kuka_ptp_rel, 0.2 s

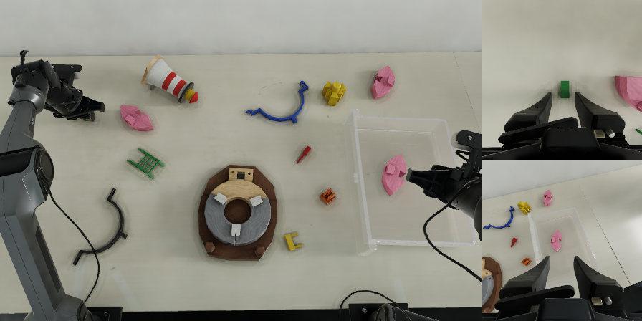R joints -17 58 -48 1 51 0, 243 -378 231, 53 -18 -83, -32 -95 0, 42. L joints 13 141 -117 -4 61 19, 517 400 24, 18 -1 -98, -8 -100 0, 39. Camera 9 -10 834, 42 -1 -91, -1 -100 0

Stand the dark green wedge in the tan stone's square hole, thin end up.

R: GRIP(42.2)
L: PTP_REL {A1 -0.03, A2 0.59, A3 0.09, A4 -0.02, A5 -0.71, A6 0.03}
L: GRIP(38.4)
